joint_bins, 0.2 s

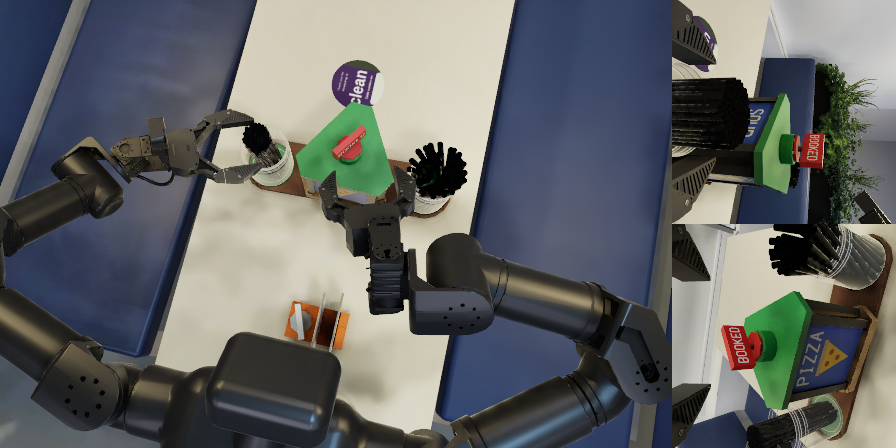R joints -100 -55 76 -138 29 -21 85, 419 -55 335, 73 21 -65, -29 96 -2, 94. L joints -92 72 -128 -97 76 -32 -34, 477 163 172, 40 -90 -17, -91 -41 0, 87. Camera 166 -68 1259, 17 4 -98, 22 -98 -1

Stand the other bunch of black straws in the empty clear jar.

128 128 128 128 128 128 128 223 121 146 128 123 127 133 115 208
